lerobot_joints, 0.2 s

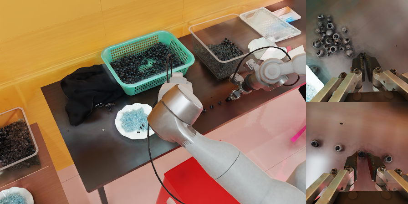R joints 45 45 -96 102 137 -25 39, 567 -160 13, 42 9 -90, 22 -98 0, 21. L joints -52 -69 113 -82 -127 27 -2, 633 89 12, 34 -23 -91, -57 -82 -1, 4. Camera -50 591 1031, 57 -33 -75, -50 -87 0
{"right_j1.pos": 45.4, "right_j2.pos": 45.2, "right_j3.pos": -95.6, "right_j4.pos": 102.3, "right_j5.pos": 136.7, "right_j6.pos": -24.9, "right_j7.pos": 39.3, "right_grip.pos": 21, "left_j1.pos": -52.2, "left_j2.pos": -68.8, "left_j3.pos": 113.3, "left_j4.pos": -82.0, "left_j5.pos": -127.5, "left_j6.pos": 27.2, "left_j7.pos": -2.5, "left_grip.pos": 4}

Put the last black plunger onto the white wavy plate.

{"right_j1.pos": 47.2, "right_j2.pos": 44.6, "right_j3.pos": -95.0, "right_j4.pos": 103.0, "right_j5.pos": 138.2, "right_j6.pos": -26.2, "right_j7.pos": 40.2, "right_grip.pos": 20, "left_j1.pos": -54.1, "left_j2.pos": -68.4, "left_j3.pos": 113.2, "left_j4.pos": -82.6, "left_j5.pos": -127.9, "left_j6.pos": 28.8, "left_j7.pos": -2.2, "left_grip.pos": 0}
